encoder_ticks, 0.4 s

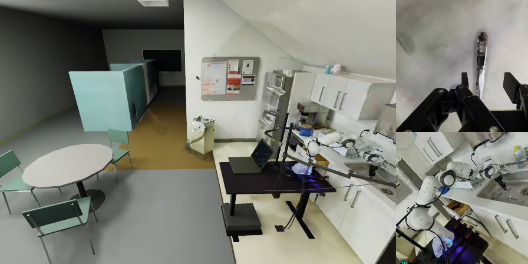R joints -11 58 5 -74 -9 135 -152, 741 -106 646, 4 -7 -100, -53 -85 3, 49. Camera -1380 -1827 2036, 4 91 -41, 100 -4 0
1927,2712,2102,1201,1947,3579,323,49

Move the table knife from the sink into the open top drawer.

1929,2709,2101,1200,1945,3579,333,50
